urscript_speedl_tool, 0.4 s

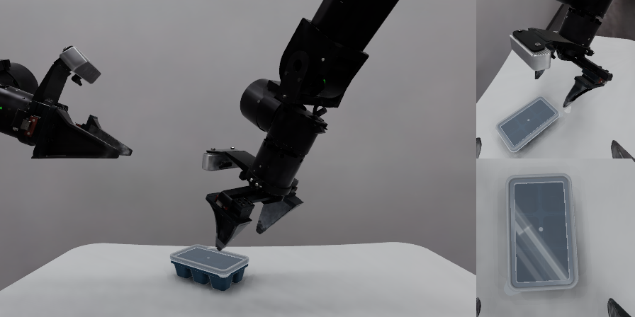R 7 125 430, -39 87 32, 63 -1 78, 88. L -159 4 395, 92 36 17, 18 1 -98, 88. Camera 204, 0 4 100, 100 1 0

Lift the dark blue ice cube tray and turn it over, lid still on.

speedl(in_tool([0.002, -0.001, 0.004, 0.01, -0.01, 0.00]), a=5) # right
rq_move(0) # right
speedl(in_tool([0.009, -0.019, 0.027, -0.26, -0.01, 0.07]), a=5) # left
rq_move(0) # left
